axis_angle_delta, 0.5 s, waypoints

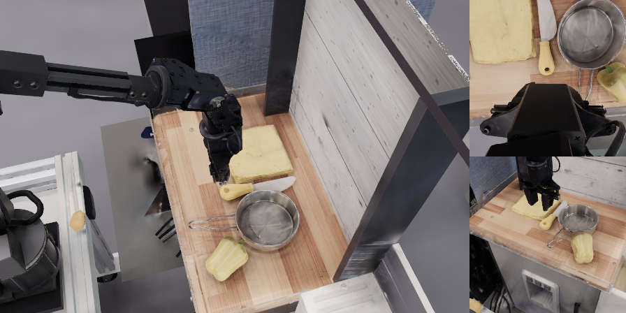R 299 49 96, 3 1 -100, -8 -100 -1, 33. Camera 222 -333 673, 15 56 -82, 97 -26 0

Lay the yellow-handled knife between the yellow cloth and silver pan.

position: -0.2 0.1 0.1; rotation: -0.67 0.48 0.57 1.2
